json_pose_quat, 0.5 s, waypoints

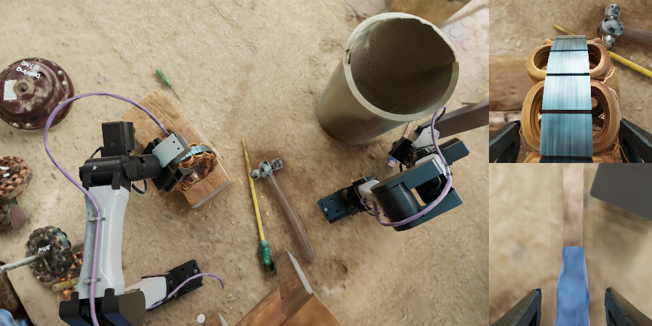R 72 -545 25, 36 -33 -87, -81 -57 -12, 44. L 286 109 208, -3 -58 -81, -96 -20 18, 68. Camera 109 8 953, 14 -7 -99, -42 -91 0
{"right": {"position": [0.072, -0.545, 0.025], "rotation": [0.062, 0.852, -0.459, 0.244], "gripper": 0.044}, "left": {"position": [0.286, 0.109, 0.208], "rotation": [0.253, 0.757, -0.578, 0.172], "gripper": 0.068}}

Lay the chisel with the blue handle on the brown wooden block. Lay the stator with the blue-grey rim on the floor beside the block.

{"right": {"position": [0.068, -0.540, 0.017], "rotation": [0.064, 0.850, -0.467, 0.234], "gripper": 0.000}, "left": {"position": [0.285, 0.111, 0.202], "rotation": [0.253, 0.759, -0.576, 0.168], "gripper": 0.000}}
